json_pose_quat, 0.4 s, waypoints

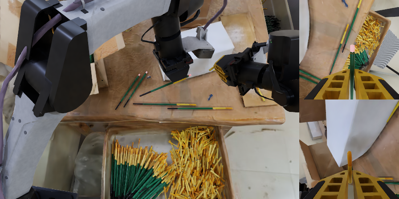R 403 -100 126, 50 65 -57, -38 -43 -82, 4. L 347 12 142, -29 -21 -94, -82 -46 35, 5. Camera 58 5 651, 39 12 -91, 14 -99 -7
{"right": {"position": [0.403, -0.100, 0.126], "rotation": [0.440, -0.835, 0.299, -0.140], "gripper": 0.004}, "left": {"position": [0.347, 0.012, 0.142], "rotation": [0.164, 0.850, -0.495, -0.073], "gripper": 0.005}}

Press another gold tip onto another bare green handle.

{"right": {"position": [0.392, -0.077, 0.114], "rotation": [0.461, -0.796, 0.365, -0.141], "gripper": 0.000}, "left": {"position": [0.353, 0.010, 0.128], "rotation": [0.201, 0.872, -0.436, -0.093], "gripper": 0.000}}
